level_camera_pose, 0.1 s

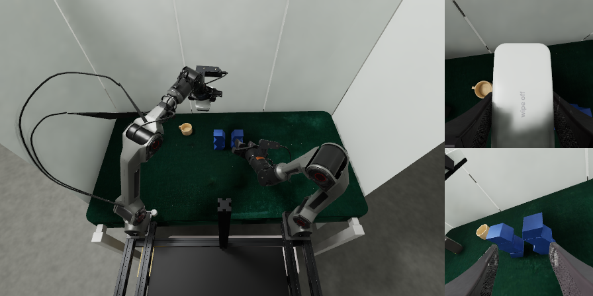R 93 771 543, -32 33 89, 88 45 15, 60. L -76 668 710, 8 86 51, 99 -2 -12, 60. Camera 941, 0 83 56, 100 0 0
R523693386468533589588545515060 L481667427508586551599498488060

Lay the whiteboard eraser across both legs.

R524693385467534588588545515060 L487659421527584548584504446049
